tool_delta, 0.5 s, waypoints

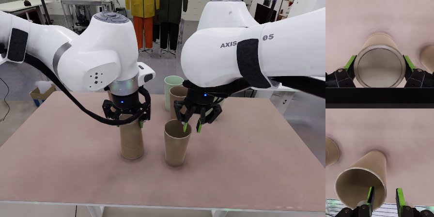R 103 388 411, -7 100 0, 100 7 -3, 38. L -98 414 448, 0 98 18, 100 1 -4, 70. Camera 555, 2 61 79, 100 -3 0

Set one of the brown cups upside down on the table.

R501499518500500500462 L498500510500500500465
